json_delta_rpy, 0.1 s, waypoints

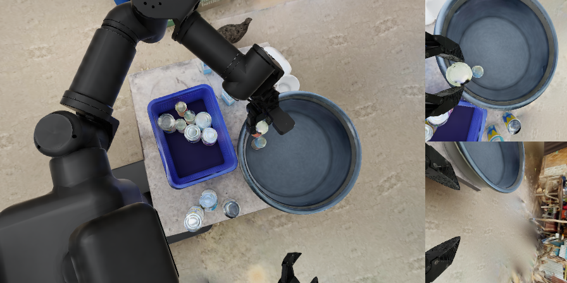R 482 -348 205, 78 19 -59, 25 -97 1, 95. L 462 173 252, 8 -33 -94, -97 -25 0, 49. Camera 239 81 1113, 4 11 -99, 95 -30 1

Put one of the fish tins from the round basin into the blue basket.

{"left": {"position": {"x": -47.4, "y": 0.0, "z": 10.1}, "rotation": {"roll": 0.0, "pitch": -0.1, "yaw": -3.9}, "grip": 0.05}}
